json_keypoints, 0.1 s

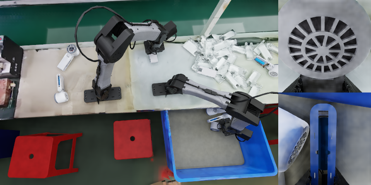R -228 -564 -240, 6 -30 -95, -98 -18 -1, 20. L 234 -111 30, 25 4 -97, 11 -99 -1, 41. Camera -247 12 859, 27 -3 -96, -10 -100 0
{"right": {"points": [-235.5, -527.8, -125.2, -208.3, -559.9, -239.3, -247.8, -567.1, -239.7]}, "left": {"points": [203.4, -115.4, 146.0, 236.9, -140.9, 29.6, 230.2, -80.6, 30.3]}}

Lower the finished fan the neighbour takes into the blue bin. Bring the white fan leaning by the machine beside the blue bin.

{"right": {"points": [-234.8, -528.2, -122.4, -217.4, -560.5, -237.1, -237.1, -564.0, -237.4]}, "left": {"points": [203.5, -115.5, 146.0, 234.8, -120.8, 29.8, 232.5, -101.0, 30.0]}}
